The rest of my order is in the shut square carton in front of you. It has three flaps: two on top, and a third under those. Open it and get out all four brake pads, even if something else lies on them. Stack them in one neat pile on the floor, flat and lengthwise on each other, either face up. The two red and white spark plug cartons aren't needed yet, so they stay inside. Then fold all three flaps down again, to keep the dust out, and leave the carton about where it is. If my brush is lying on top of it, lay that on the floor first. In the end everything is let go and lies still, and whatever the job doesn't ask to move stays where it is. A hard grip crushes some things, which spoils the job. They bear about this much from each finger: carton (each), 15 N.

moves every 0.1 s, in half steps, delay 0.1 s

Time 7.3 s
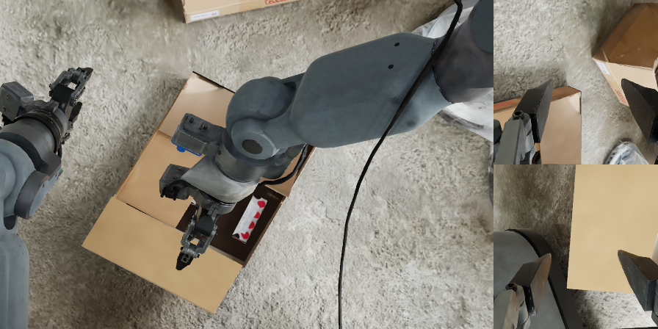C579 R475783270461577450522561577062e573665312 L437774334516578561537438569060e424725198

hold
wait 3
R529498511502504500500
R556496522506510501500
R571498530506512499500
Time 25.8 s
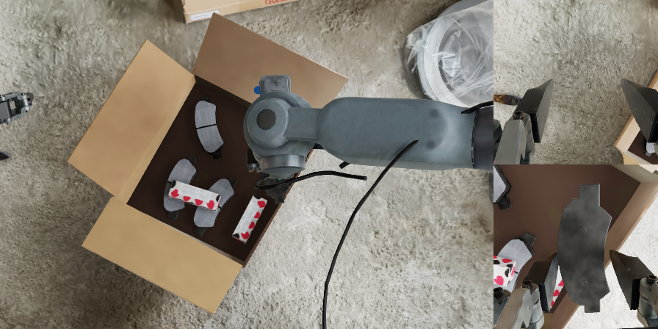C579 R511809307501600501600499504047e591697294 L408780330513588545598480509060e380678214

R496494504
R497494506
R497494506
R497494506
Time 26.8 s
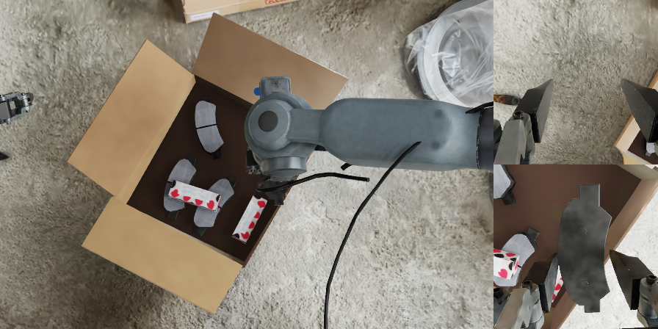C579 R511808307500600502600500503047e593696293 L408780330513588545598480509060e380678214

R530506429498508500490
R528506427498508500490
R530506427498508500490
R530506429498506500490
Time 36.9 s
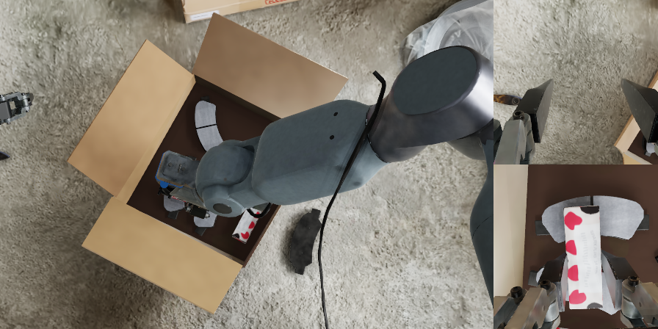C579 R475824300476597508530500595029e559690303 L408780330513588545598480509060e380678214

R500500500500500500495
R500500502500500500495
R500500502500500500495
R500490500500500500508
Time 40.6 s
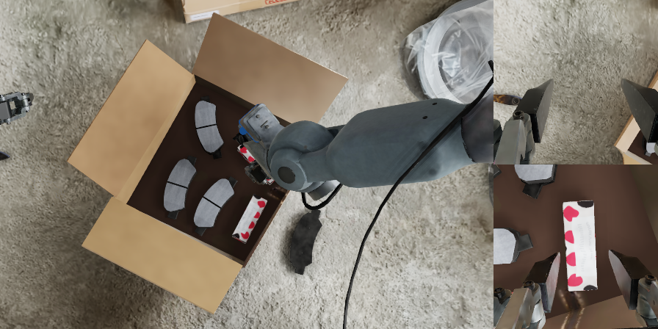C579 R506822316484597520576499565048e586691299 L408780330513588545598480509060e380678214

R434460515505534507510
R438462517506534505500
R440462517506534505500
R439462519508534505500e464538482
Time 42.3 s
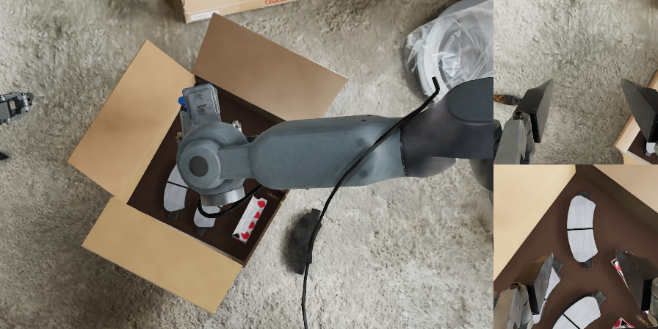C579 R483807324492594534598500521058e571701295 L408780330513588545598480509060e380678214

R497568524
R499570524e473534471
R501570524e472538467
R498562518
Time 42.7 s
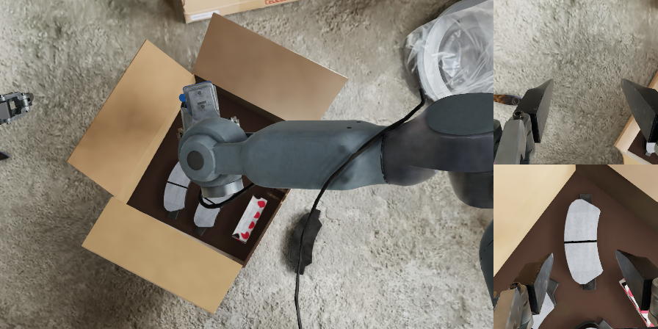C579 R482820328492594535598500522058e566705292 L408780330513588545598480509060e380678214

R496550520
R498534516
R501522508
R500510502500500500469
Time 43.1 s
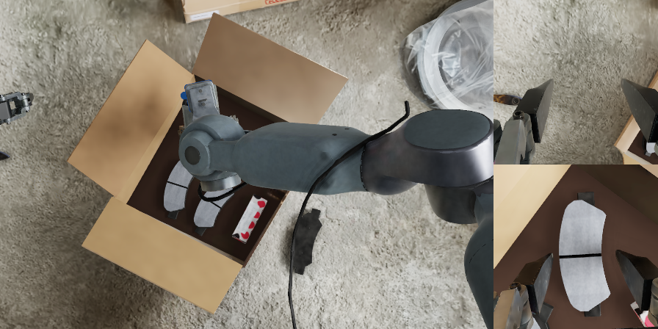C579 R482829332493594534598500521058e561709288 L408780330513588545598480509060e380678214

R496504500500500502469e501510490
R496500500502498500478e503510490
R500500498500500500483
R500488498500500500483
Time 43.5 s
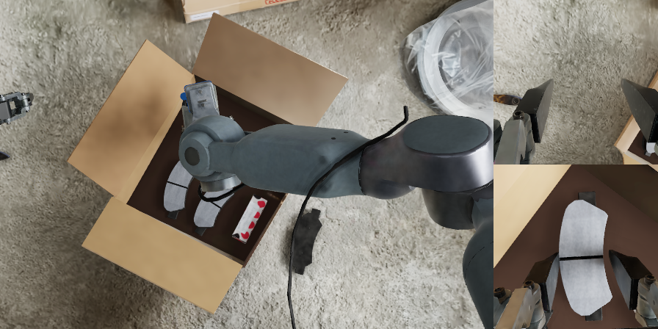C579 R481830332492593535598500521046e561710287 L408780330513588545598480509060e380678214

R500478500500500500483
R500450496
R499428490
R514422465e570496500
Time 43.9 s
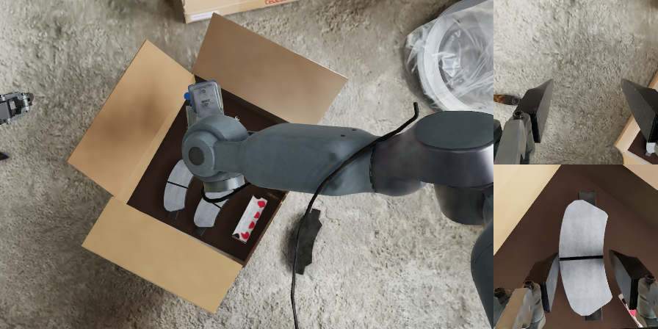C579 R484825330494594534598498521046e566709288 L408780330513588545598480509060e380678214

R529426443e584502489
R537434426
R534432427
R511452459
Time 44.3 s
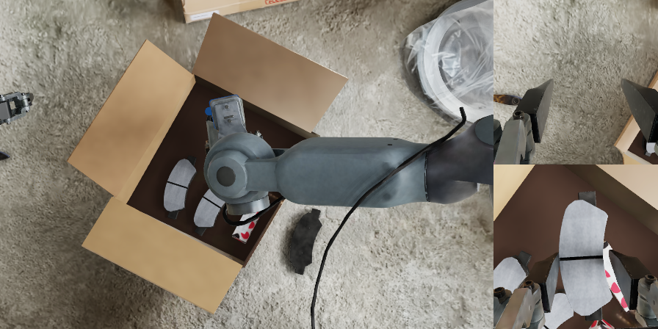C579 R494812320495594534598498520046e580708287 L408780330513588545598480509060e380678214

R492480485
R488492499
R492494501
R492494501
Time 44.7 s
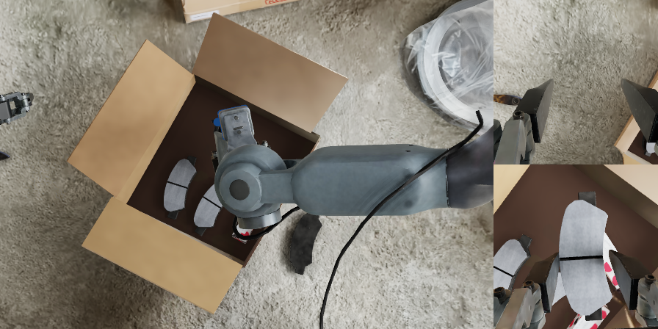C579 R495808316493594534598499521046e585707287 L408780330513588545598480509060e380678214

R492494503
R494496501
R494496501
R496496502
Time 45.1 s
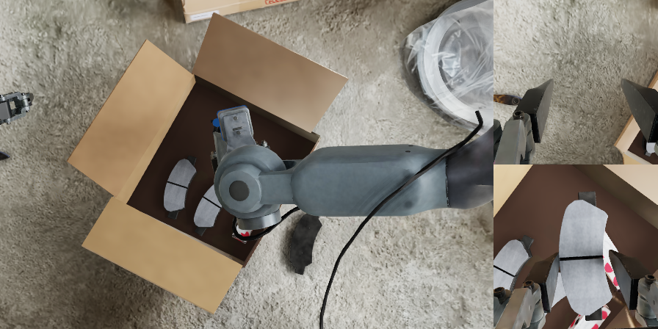C579 R495808316493594534598500521046e585707287 L408780330513588545598480509060e380678214

hold
hold
hold
R519502478500506500490
R539502454500510500490
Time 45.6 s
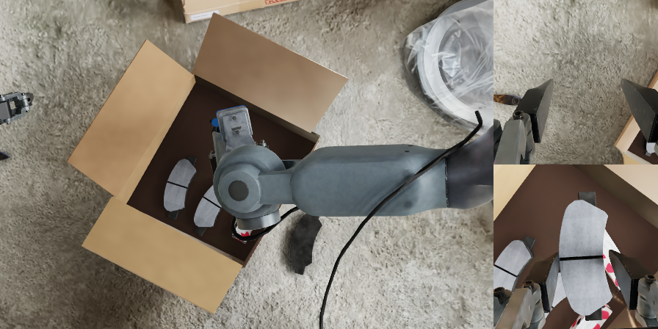C579 R495807316493593535598500520046e586707286 L408780330513588545598480509060e380678214

R551508437498512500490
R549506437498512500490
R546506435498510500490
R545506437498510500490
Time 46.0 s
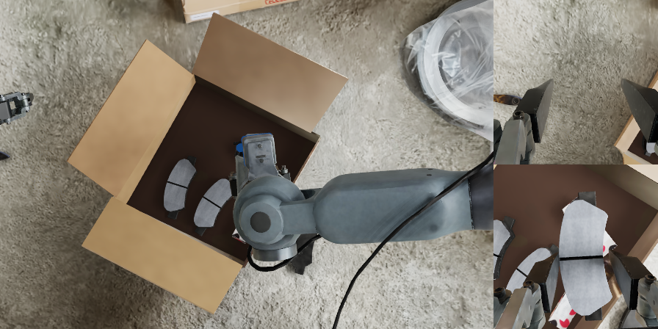C579 R504808305496593536599500511046e593709282 L408780330513588545598480509060e380678214

R547506437498512500490
R549506437498512500490
R550506435498510500490
R550510435498510498490
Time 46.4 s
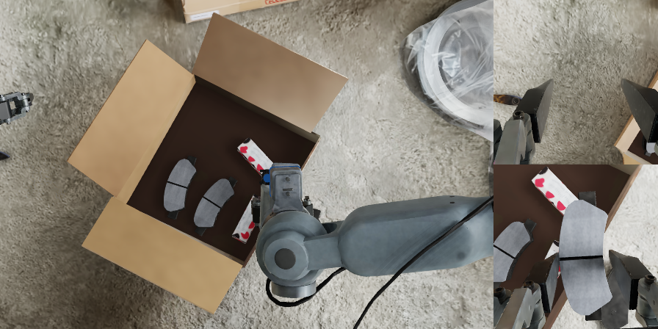C579 R513809294498593536600501502046e600710276 L408780330513588545598480509060e380678214

R548512435498512498490
R543526442498520500490e521518456
R540542448498526500490e512524451
R530558465498532498490
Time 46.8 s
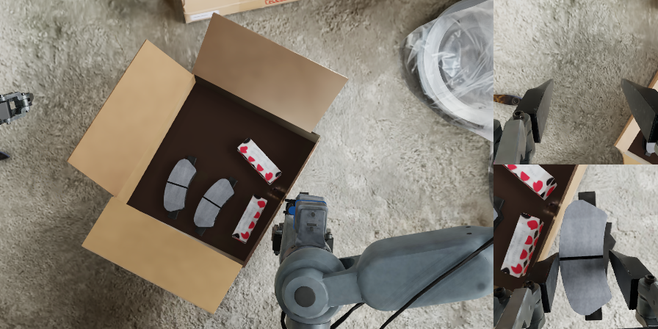C579 R522812283503593536599501490046e604713269 L408780330513588545598480509060e380678214

R518566482498536498490
R507556495500522500490
R508546499500506498490
R510530499
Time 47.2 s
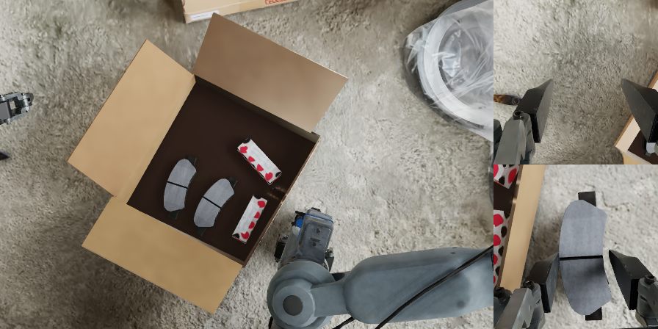C579 R524823280509593534596501472046e601719262 L408780330513588545598480509060e380678214

R504520498e500508484
R502512496498500500518e502506484
R503506494498500500518
R504500496500500500515
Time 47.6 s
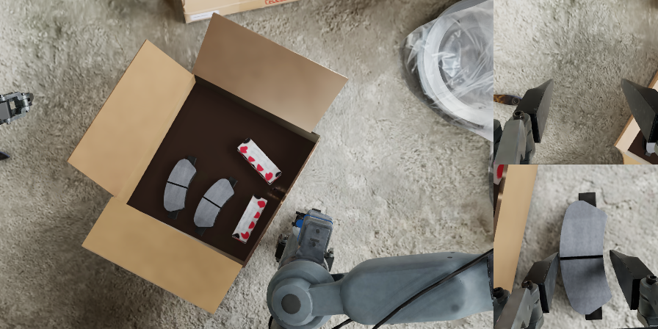C579 R524826280509593534596501471052e600720260 L408780330513588545598480509060e380678214

R504498496498500498505
R507480495
R504462496
R500454498487500505500
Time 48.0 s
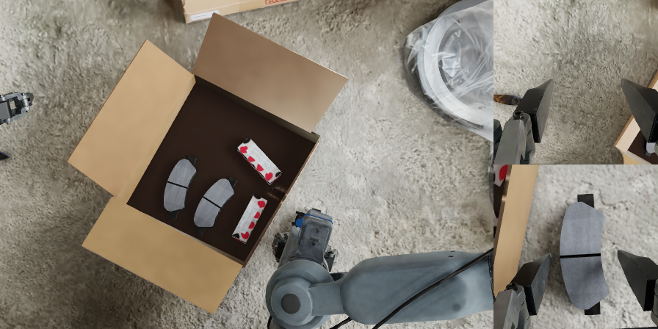C579 R525823279510594534596500471061e601719261 L408780330513588545598480509060e380678214

R502456496475500509500e539472512
R503454506473500509500
R500454504473500509500
R499454506473500509500
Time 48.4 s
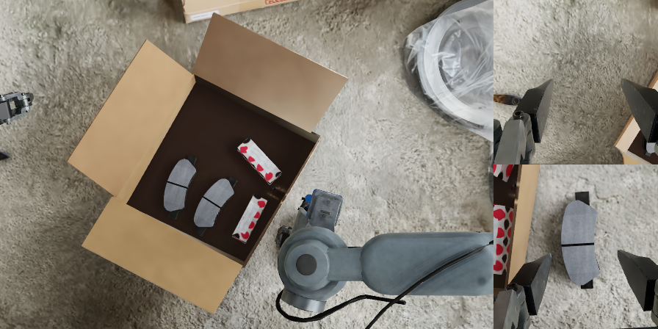C579 R525814278505599516596500471061e607714263 L408780330513588545598480509060e380678214

R504454504471500509500
R503472506485500504500
R505492509
R505502494e503494506
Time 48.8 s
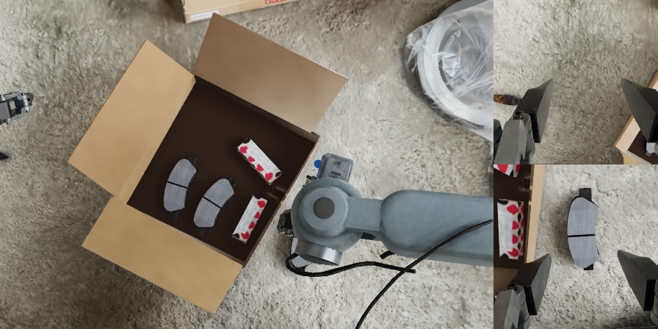C579 R524807280500600502596501471061e611710266 L408780330513588545598480509060e380678214

R505504494e501494506
R504504496
R504504496
R504502496
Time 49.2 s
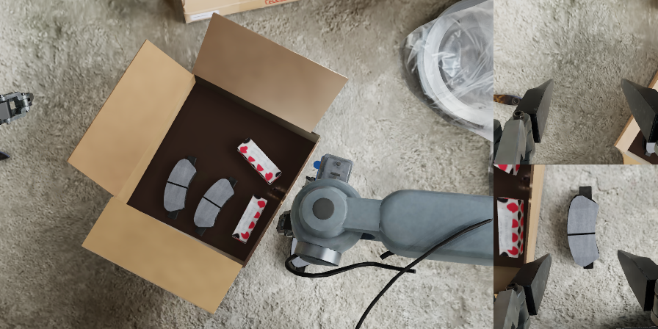C579 R524807279500600502596501471061e611709267 L408780330513588545598480509060e380678214

R504502498
hold
hold
hold
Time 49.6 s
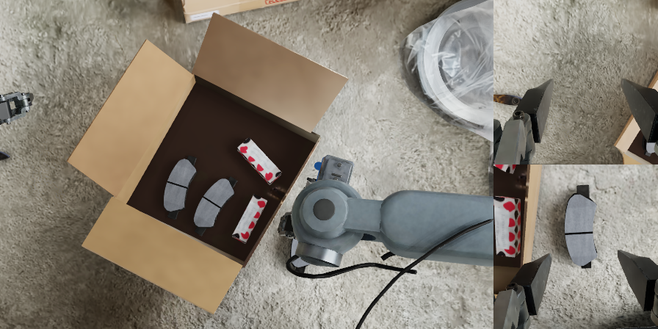C579 R525807279500600502596500472061e610710268 L408780330513588545598480509060e380678214

hold
R483504508500504502500e485504510
R436510531498514502500e442516534
R379508559498524502500e386524564
R342498577502528500500e348514579
R344486579502528498500e340496579
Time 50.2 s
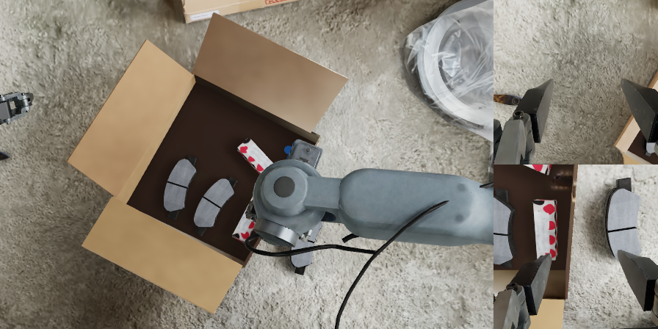C579 R507808285499600500591501459061e596712275 L408780330513588545598480509060e380678214

R366478563502524496500e358484563
R416482545504516496500e405482538
R468494519502506498500e462492516
R499504506
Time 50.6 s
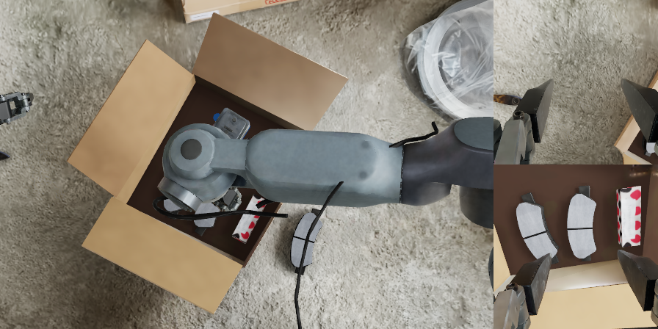C579 R483804296500600501585501447061e572710287 L408780330513588545598480509060e380678214

hold
hold
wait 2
R498530498
R498560498
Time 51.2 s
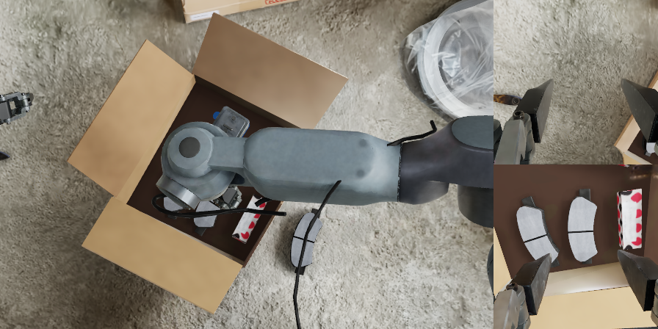C579 R483805297500600502584501446061e571710286 L408780330513588545598480509060e380678214

R503576492
R505574494e477512487
R502572496e475510489
R506564501
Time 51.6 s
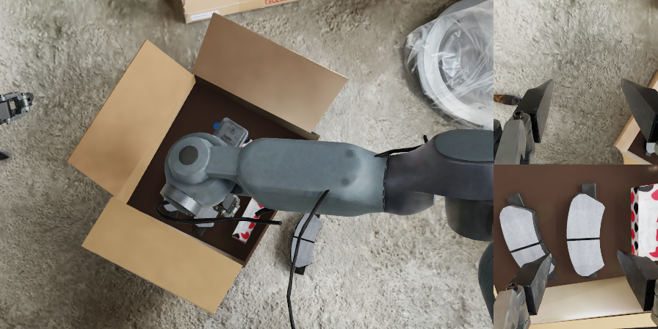C579 R483819296499600501584501446061e568713283 L408780330513588545598480509060e380678214

R504556498
R504538498
R502524498
R500510498500500500466
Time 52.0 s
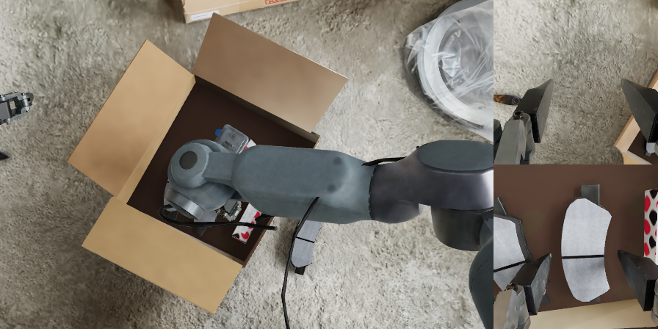C579 R483829296500600501584501446061e565716281 L408780330513588545598480509060e380678214

R498504496500500500466
R498500498500500500475
R496500500500500500483
R496488500500500500483
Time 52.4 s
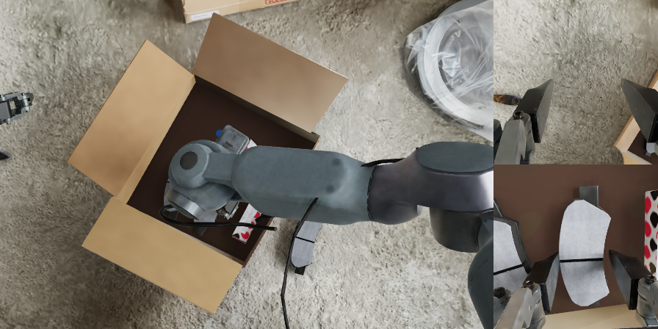C579 R484830296501600501584500446046e564716281 L408780330513588545598480509060e380678214

R496476500500500500483
R504450496
R513432495
R536428484
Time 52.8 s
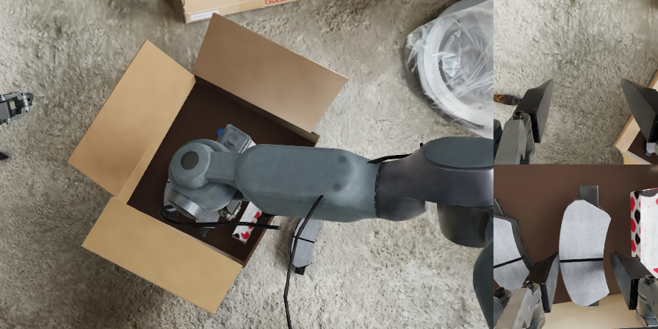C579 R486824295502600501584499446046e568714282 L408780330513588545598480509060e380678214

R555430472
R570434466
R567434463
R533456476
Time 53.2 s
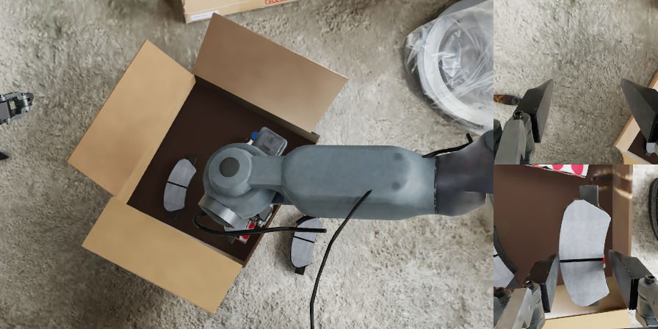C579 R500811290502600501584499445046e583710284 L408780330513588545598480509060e380678214

R501480490e513486510
R490492501e497492510
R496494504
R496496502
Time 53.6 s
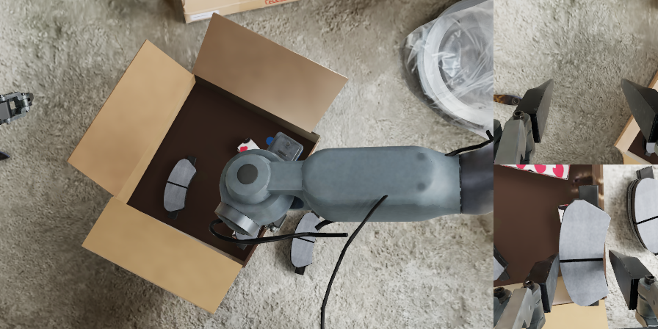C579 R503808288501600501584499446046e589707285 L408780330513588545598480509060e380678214

R494496501
R496498502
R496498502
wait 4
R527502489500496500490
R557504478500490500490
R559508476498490498490
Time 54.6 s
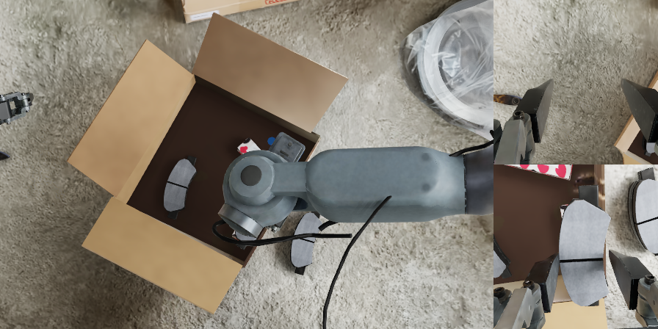C579 R505807288500600502585501448046e591707285 L408780330513588545598480509060e380678215

R554510470498490500490 Le493480507
R558508470500488502490 Le493478509
R572520466498484498490 L494498497
R564530465498478498490
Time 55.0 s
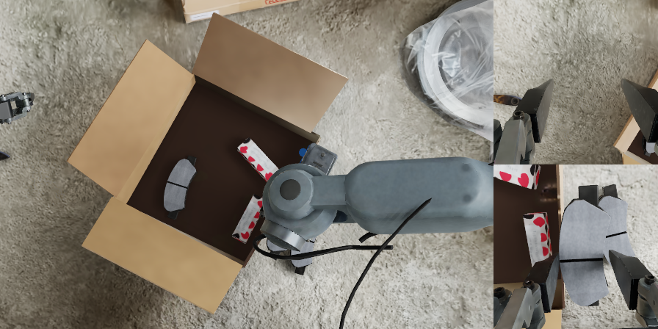C579 R517809283500600502589501455046e602704282 L409780330513588545598480509060e379676216

R543540475498474500490
R530546483498474500490
R517546492500486498490 Le493478509
R513542495 Le493476511
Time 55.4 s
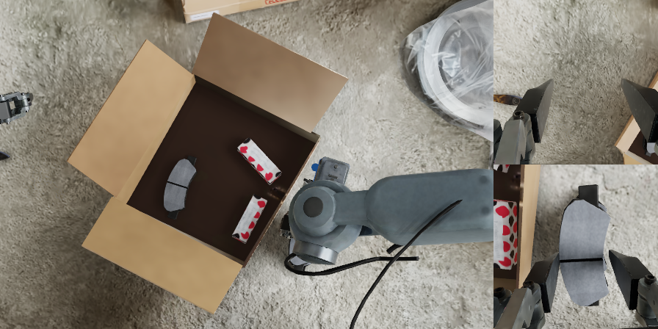C579 R524816280499600501596501471046e606702281 L408780330513588545598480510060e379675216

R505532494
R507522495
R506512497498498500518
R504506496498498500518
